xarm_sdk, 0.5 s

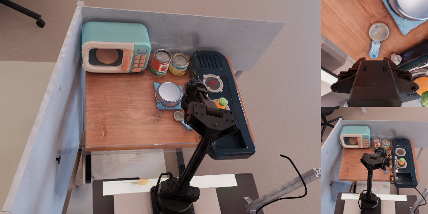R 255 -109 56, -17 -20 -97, 78 -63 -1, 35. Camera -197 246 890, 50 -25 -83, -14 -97 21
arm.set_servo_cartesian([254.8, -108.7, 56.0, -179.2, 15.1, 51.4])
arm.set_gripper_position(529)

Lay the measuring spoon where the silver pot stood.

arm.set_servo_cartesian([256.7, -102.9, 48.8, -179.3, 15.1, 53.3])
arm.set_gripper_position(540)
